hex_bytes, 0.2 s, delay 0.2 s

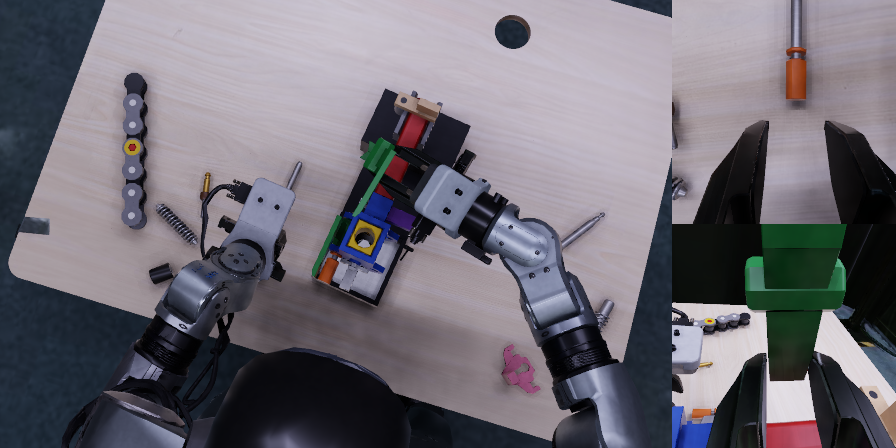R 48 830 208, -81 20 56, 52 -21 83, 20. L -86 1030 169, 16 87 47, 91 6 -41, 29. Camera 1082, 0 99 17, 100 0 0

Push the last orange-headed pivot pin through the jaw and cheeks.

800800800800800800FFF801802859800800800A2F
